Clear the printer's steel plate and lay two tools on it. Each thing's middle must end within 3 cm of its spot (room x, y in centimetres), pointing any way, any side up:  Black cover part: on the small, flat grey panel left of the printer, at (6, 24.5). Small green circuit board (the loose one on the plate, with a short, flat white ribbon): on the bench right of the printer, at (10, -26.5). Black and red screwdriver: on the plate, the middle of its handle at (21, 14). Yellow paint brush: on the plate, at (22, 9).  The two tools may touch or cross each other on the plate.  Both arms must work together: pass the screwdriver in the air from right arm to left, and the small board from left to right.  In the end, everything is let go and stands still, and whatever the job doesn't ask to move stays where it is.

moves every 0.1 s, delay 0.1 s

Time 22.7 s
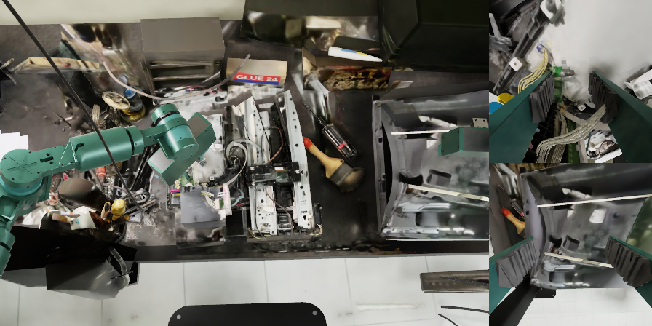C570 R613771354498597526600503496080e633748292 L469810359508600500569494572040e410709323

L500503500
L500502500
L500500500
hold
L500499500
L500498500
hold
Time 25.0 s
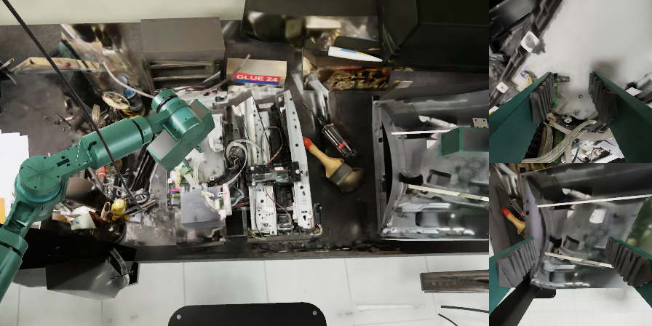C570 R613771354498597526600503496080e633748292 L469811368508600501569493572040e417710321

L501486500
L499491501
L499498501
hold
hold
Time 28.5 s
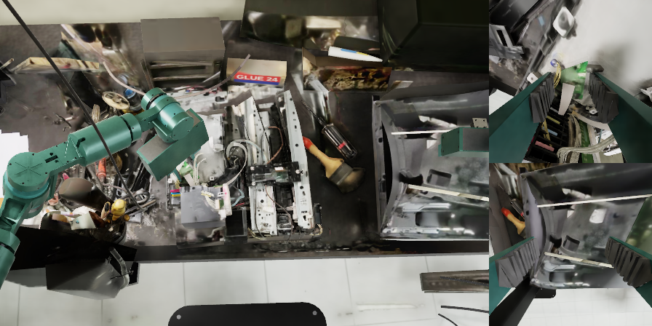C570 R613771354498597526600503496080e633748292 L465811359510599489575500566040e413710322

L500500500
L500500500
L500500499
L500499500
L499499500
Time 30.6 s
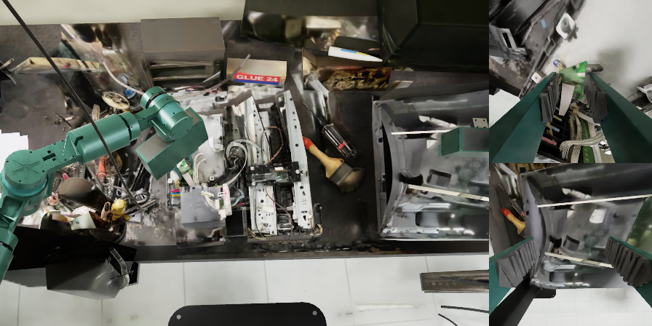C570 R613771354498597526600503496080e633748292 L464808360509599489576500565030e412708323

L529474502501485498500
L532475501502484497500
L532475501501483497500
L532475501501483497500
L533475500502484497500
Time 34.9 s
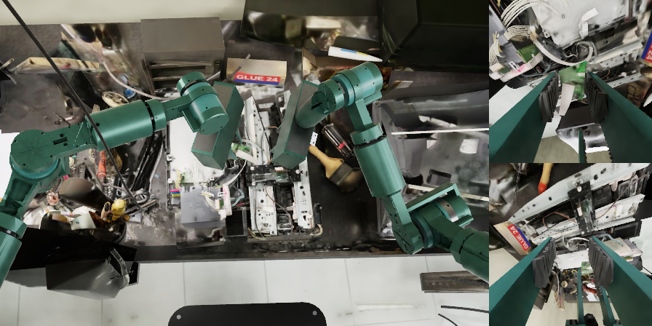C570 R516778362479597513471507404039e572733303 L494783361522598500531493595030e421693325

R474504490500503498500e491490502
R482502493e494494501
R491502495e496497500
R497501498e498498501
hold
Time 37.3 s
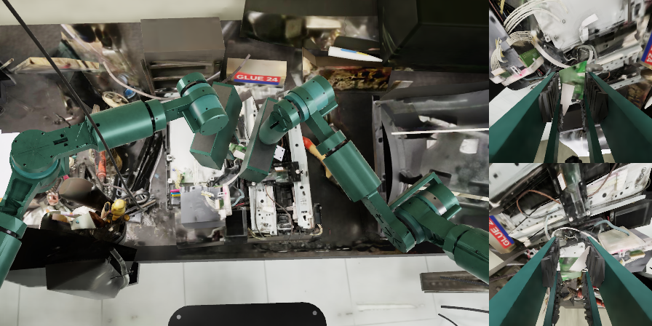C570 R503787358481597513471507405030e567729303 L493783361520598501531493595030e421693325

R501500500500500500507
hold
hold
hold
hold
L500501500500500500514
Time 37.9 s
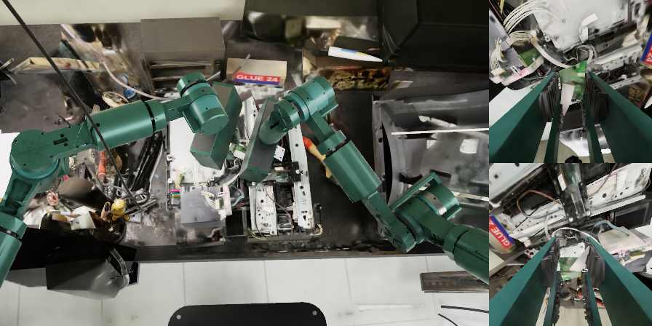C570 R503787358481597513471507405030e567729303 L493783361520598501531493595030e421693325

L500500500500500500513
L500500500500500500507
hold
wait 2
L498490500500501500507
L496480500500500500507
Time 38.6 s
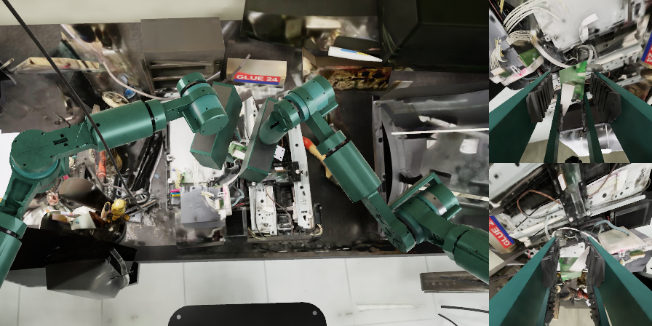C570 R503787358481597513471507405030e567729303 L493783361520598501531493595044e420693325

L485479504502507500508
L474481506503516500505
L470481507504517500507
L470481507504517500506
L483489504502509500500
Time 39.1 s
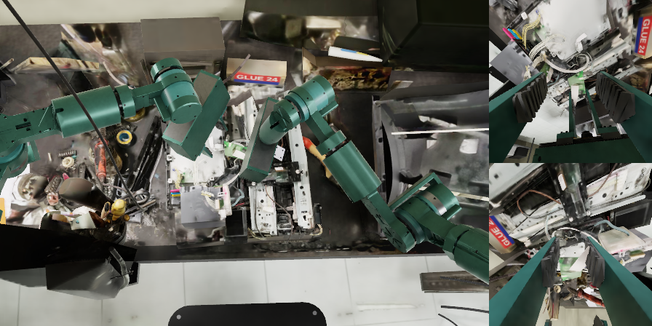C570 R503787358481597513471507405030e567729303 L482772363521598500551489585058e409687329

L496497502
hold
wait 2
R501501500e500500500
R503501501501497499500e503502501
R507501503503492498500e507503502
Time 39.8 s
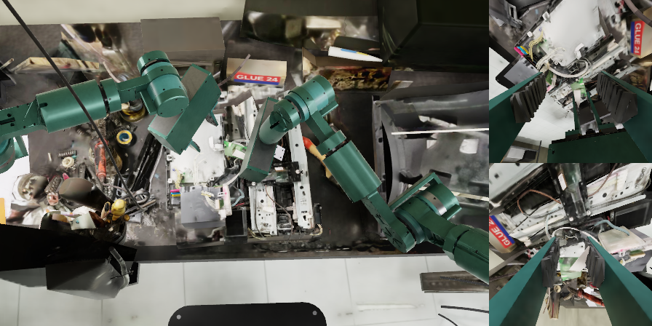C570 R503787358481597513472507404030e567729303 L478770364520598501555488583059e404685330

R511502504504489498500e511505503
R515504505504487497500e514506504
R517504505505484496500e516506505
R519504504505481495500e520507505
R522506503505478494500e522507505
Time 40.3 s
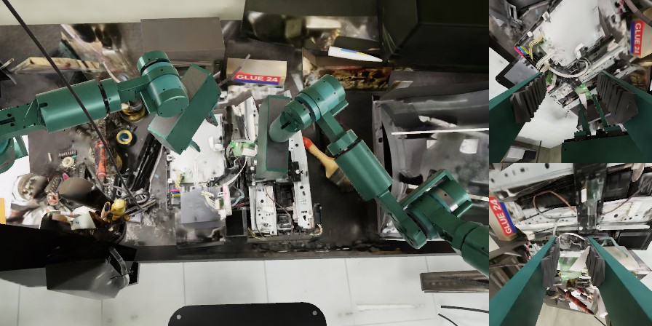C570 R509787362482597517499517402030e574731305 L478770364520598501555488583059e404685330

R524507501505476494500e525508505
R526507499505475494500e528508504
R527508497505473493500e529507504
R528509495505472492500e529506504
R529510492504472491500e529505503
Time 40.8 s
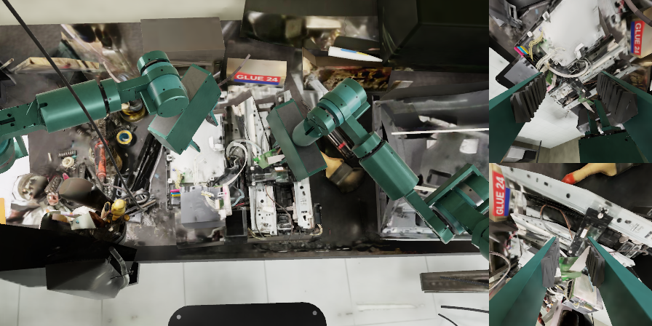C570 R522790361485597519548524416030e588735308 L478770364520598501555488583059e404685330

R529510490503471491500e529504502
R529510488502471492500e530504502
R529511486501471492500e530503501
R529511484501472492500e529502501
R527510483500473492500e527501500
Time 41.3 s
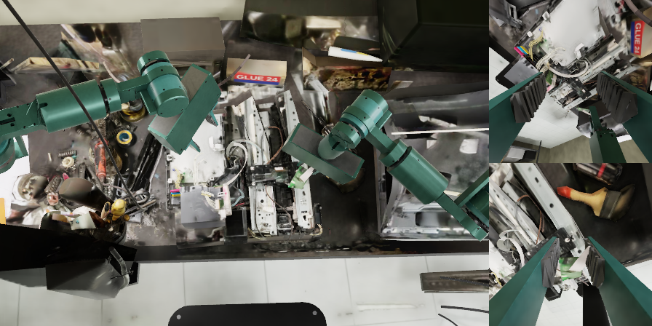C570 R537796355491598518589516458030e603737309 L479770364520598501555488583059e404685330

R526510483499475493500e524500500
R524509483499478494500e523499499
R523508484499480494500e521499499
R519506486498483495500e517499499
R516505488498487496500e513499499
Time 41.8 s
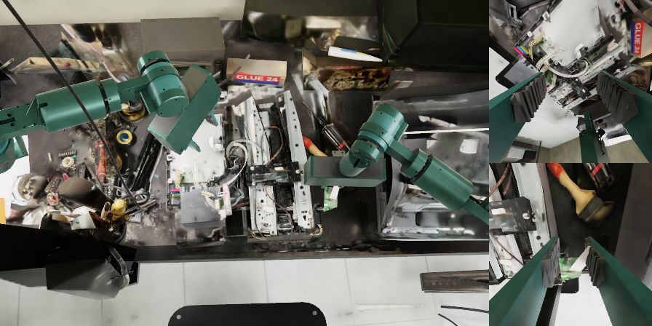C570 R550801346496599513600504500030e615737309 L479770364520598501555488583059e404685330

R511503491499490498500e511499499
R507502495499494499500e507499499
R503501499e502500500
hold
hold
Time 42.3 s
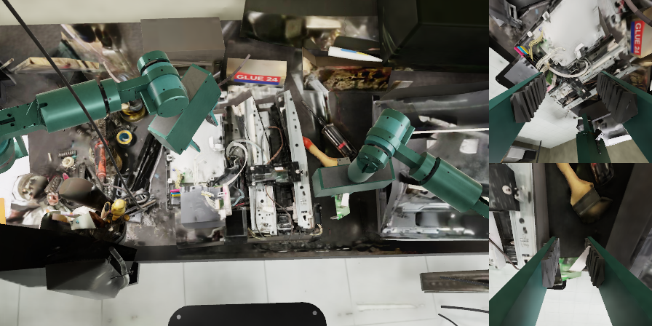C570 R554802343498599511599501513030e619737309 L479770364520598501555488583059e404685330

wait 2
R499503500e498501500
R498513502498500500500e495502499
R497524503495500499500e490502499
R497533502493500499500e487503499
R498537500493500500500e486503498
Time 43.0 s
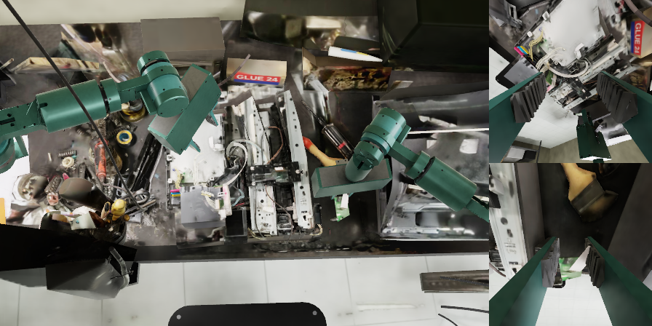C570 R555810344500600506599499513030e617737308 L479770364520598501555488583059e404685330

R500537498493501499500e486503498
R502535497493501499500e485503498
R501528496495500500500e489502498
R501517496e494501499
R501506499e497500500
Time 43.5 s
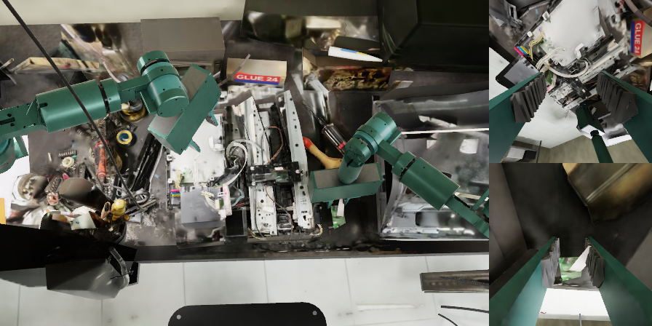C570 R555827343501600495599500513030e611739307 L479770364520598501555488583059e404685330

hold
hold
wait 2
R500501500499500499490
R499502500
R499501500
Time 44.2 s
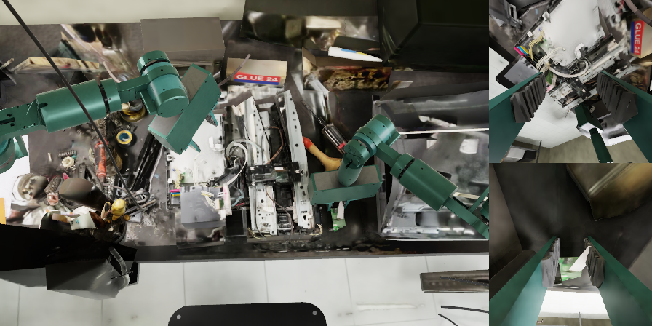C570 R555829342502600493599499513030e610739307 L479770364520598501555488583059e404685330

R500502500
R500503500
R500502500
hold
R500501500
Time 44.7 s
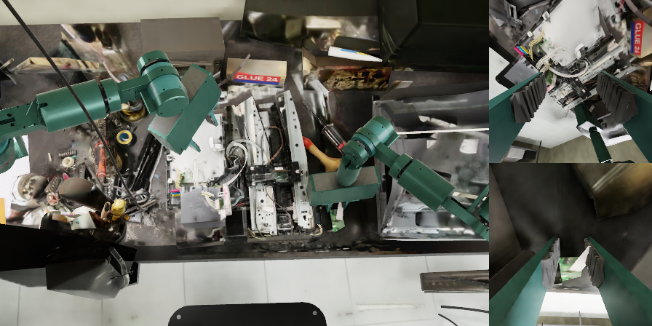C570 R555830342502600493599499513030e609739307 L479770364520598501555488583059e404685330

R500502500
R500502500
R500502500
R499503500
R500502500
R500500500
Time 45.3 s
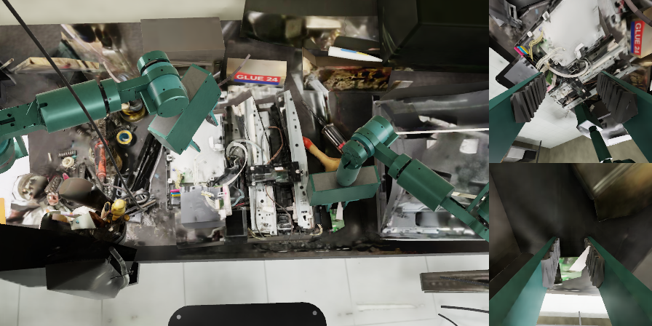C570 R555831342502600493599499513030e609739307 L479770364520598501555488583059e404685329

R500500500
R500499500
R501499500
hold
R500500500500500500514
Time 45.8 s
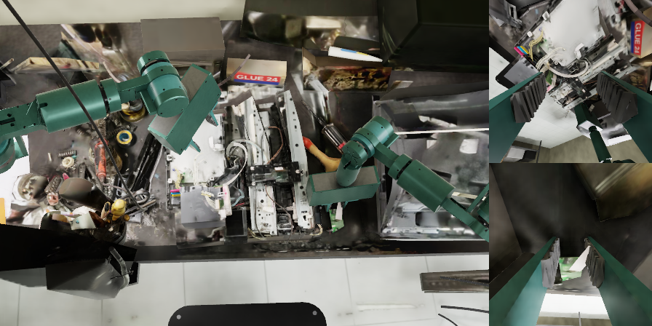C570 R555830342501600493599500513030e609739307 L479770364520598501555488583059e404685329

R500500500500500500511
R500500500500500500505
hold
hold
hold
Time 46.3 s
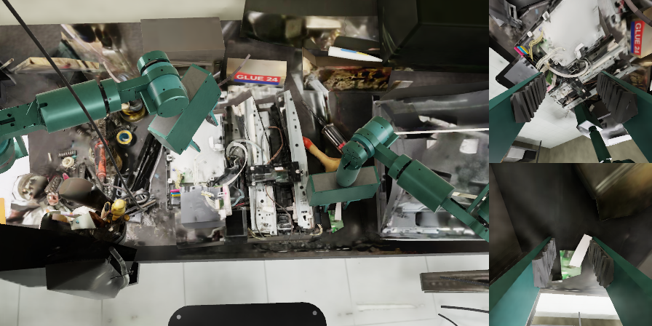C570 R555830342501600493599500514040e609739307 L479770364520598501555488583059e404685329

hold
R501476499
R500453500
R504458522508498499505
R506468543516496499505
R507471548518495498508
R507471548518495498506
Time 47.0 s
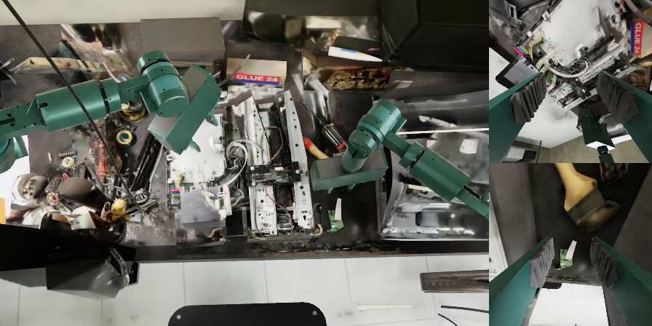C570 R556812352502600508598497517046e614734311 L479770364520598501555488583059e404685329

R504483527510475496496
R501496506501455491495
R500500501499474494500
R501500501500496499500
hold
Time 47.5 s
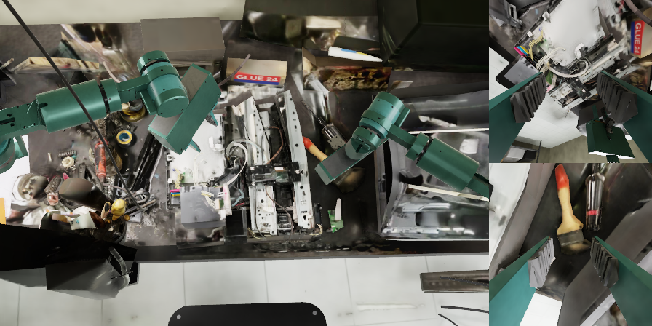C570 R557807362503598521582486556045e618728316 L479770364520598501555488583059e404685329

hold
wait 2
R499502503e498499501
R496507512e494498503
R495512523502500502500e489496504
R494516531503500502500e487495505
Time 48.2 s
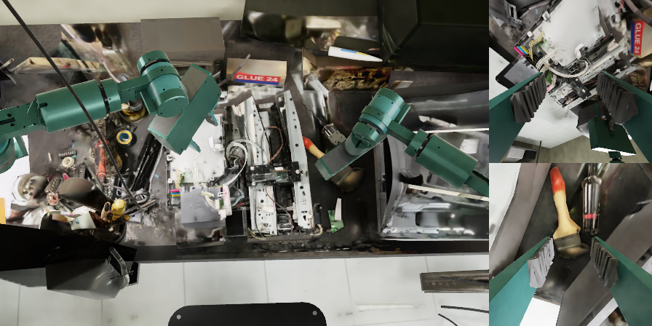C570 R557809366502598521582486555045e616727317 L479770364520598501555488583059e404685329

R498519535503501501500e482493506
R500517536504501501500e483492506
R503514532504500501500e485493505
R504510525504500501500e489494504
R503506515e493496503
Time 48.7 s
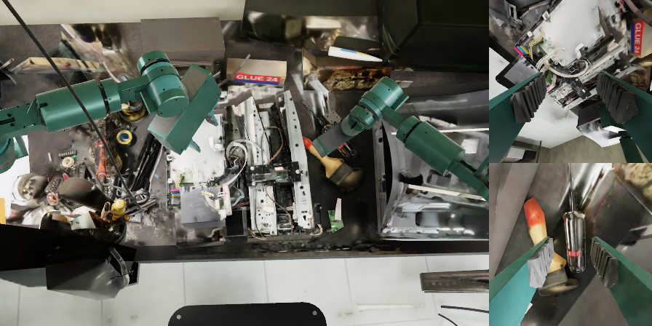C570 R558818384501596528583484553045e608724319 L479770364520598501555488583059e404685329

R500502506e495498501
hold
hold
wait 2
R499505501500499499505
R498511503500498499505
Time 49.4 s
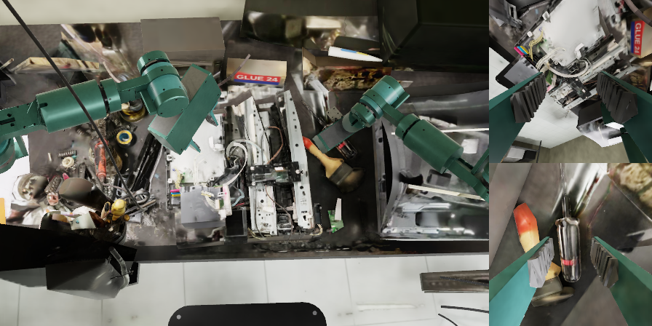C570 R558820386501596529583483553046e606723320 L479770364520598501555488583059e404685329

R497513503500497500500
R497513504
R497512503500498500500
R497510502
R499509502
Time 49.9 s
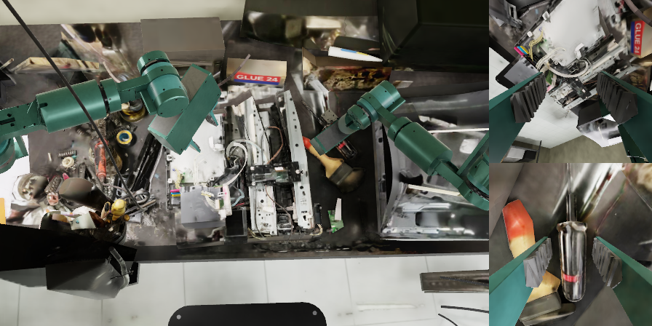C570 R557826388500596529580483557049e600724319 L479770364520598501555488583059e404685329

R500506502
R499504502
R499502501500500501460
R499500500500500501460
R501501500500500500461
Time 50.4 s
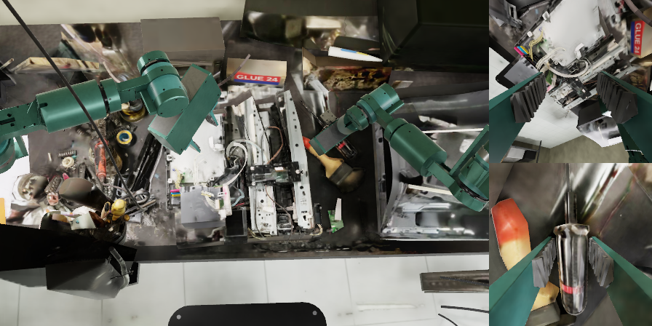C570 R556828389499596529580483557039e597724319 L479770364520598501555488583059e404685329

R500500499500500500463
R500500499500500500463
R500500500500500500463
R503477497500503500490
R506454493500506500490
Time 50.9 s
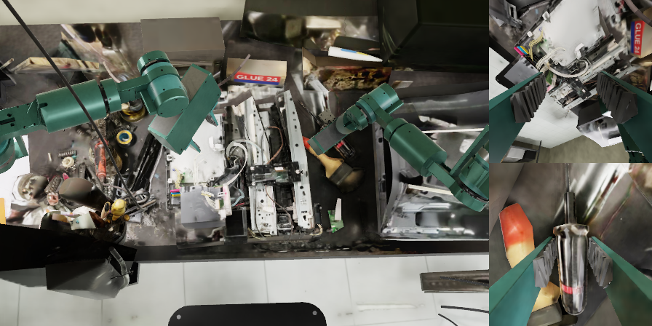C570 R555826389499596530581483557038e598723319 L479770364520598501555488583059e404685329

R512449490500510499490
R513449490500515499490
R496463489498514504490
R478476488496511510490
R473480487495511511490
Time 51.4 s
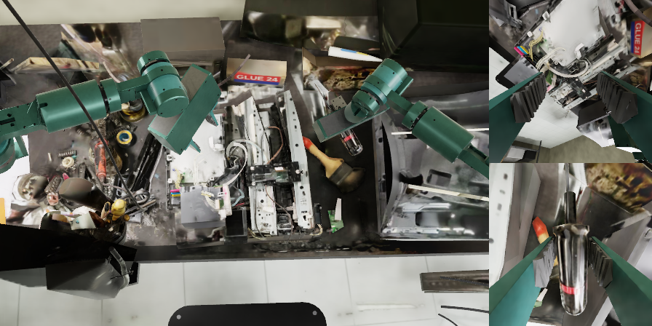C570 R556802384500596528592489538038e612718323 L479770364520598501555488583059e404685329

R472480486495512511490
R472480487496512512490
R472480487496511512490
R473480487495511511490
R473480487495512511490
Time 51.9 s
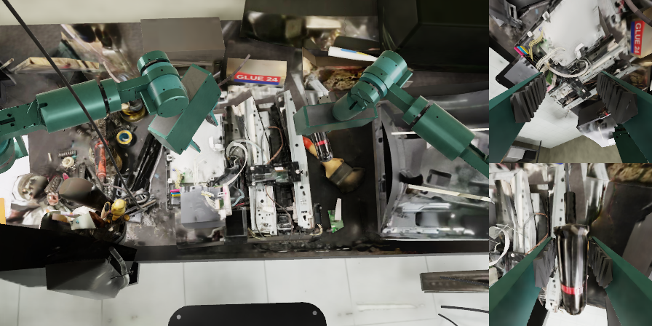C570 R540791377484596521598513516038e611718323 L479770364520598501555488583059e404685329

R472479487495512512490
R472480486495511512490
R472480486495511511490
R472480487495511511490
R472479487495511512490
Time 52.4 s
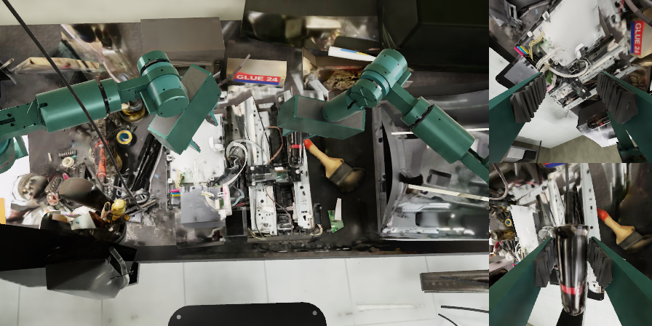C570 R526780369467593517593534492038e610721322 L479770364520598501555488583059e404685329

R472480487495511512490
R473480487496512511490
R473479486496512511490
R484489492497506507490
R496498498
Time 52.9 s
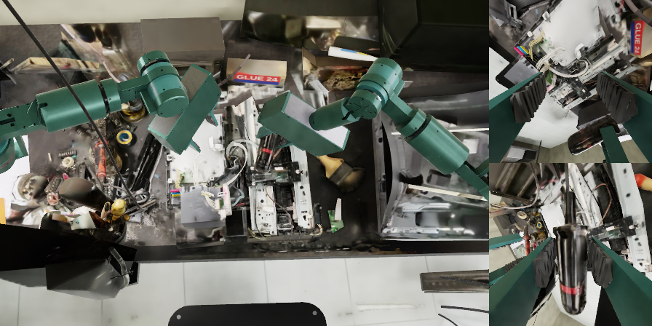C570 R511769362452586517580551469038e608725319 L479770364520598501555488583059e404685329

hold
hold
hold
L500500500504519500500
L500500500508539500500
L500500500509542500500
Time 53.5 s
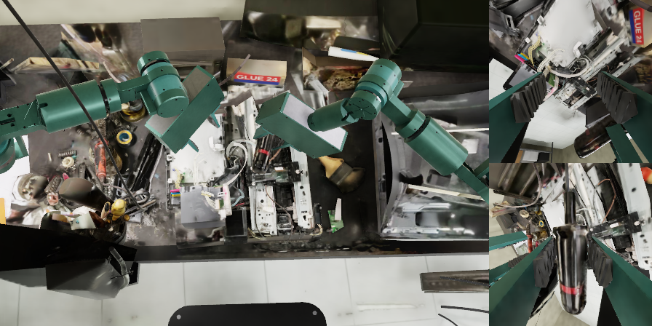C570 R511769361451585517580552469038e607725319 L479770364520598501572484568059e404686329

L500500500509541500500
L500500501509541501500
L500500500508542501500
L513489487507522494500
L526477475505502488500
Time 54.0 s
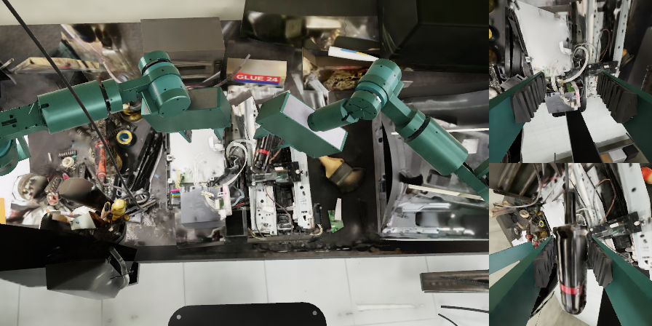C570 R511769361451585517580552469038e607725319 L481770363522598501598478496059e404686329

L530474471504500486500
L530474473504500486500
L530473473505500487500
L529473473505499487500
L516485485503500492500
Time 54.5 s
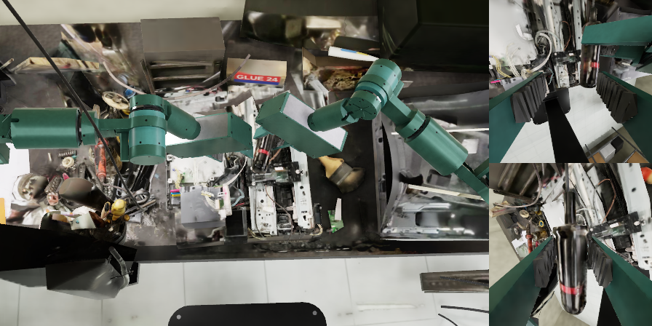C570 R511769361451585517580552469038e607725319 L497756347545589509589455494059e395685330

L503497498
hold
hold
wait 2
L508513502499501500500e509509499
L521538505498504500500e524528495
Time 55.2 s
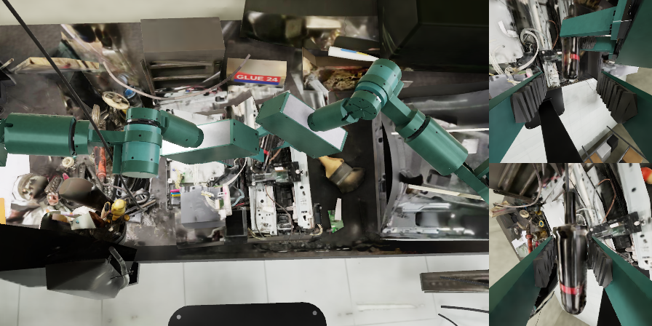C570 R511769361451585517580552469038e607725319 L501753346550586511586450493059e394686330

L522544503497505500500e526532493
L511523498e514516496
L503504497
hold
hold
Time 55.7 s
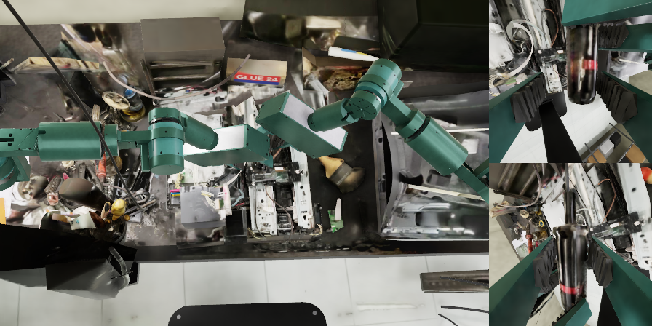C570 R511769361451585517580552469038e607725319 L506767347550587506587451490059e401695328

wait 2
L500500500500500500460
L500500500500500500460
L500500500500500500460
L500501500500500501461
L500501500500500501468
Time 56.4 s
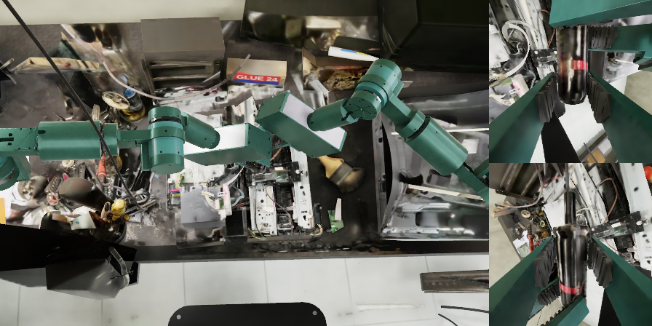C570 R510768361450585517579553469038e607725319 L507765347551586506586450490033e401695328

L500500500500500500468
L499500500500500500468
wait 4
R500501500500500500514
R500501500500500500513
R500500500500500500510
hold
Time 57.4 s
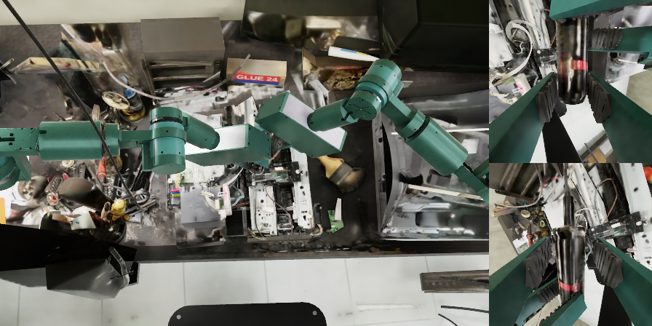C570 R510769361450585517579553469050e607725319 L506766347549587506587451490033e401695328

hold
hold
R511479496500500500530
R523460492500500500530
R516474497501500500521
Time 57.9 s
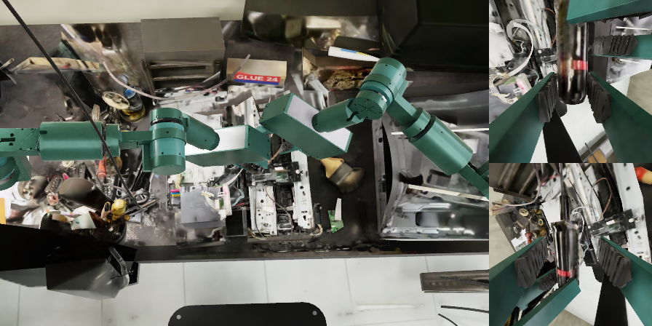C570 R514764359451586516580552469065e609724319 L506767347549587506587452490033e401695328

R504494501501500500509
hold
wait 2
L492512506502498503490e500504499
L469541520505495511490e499514497
L441569532508493520490e498525494
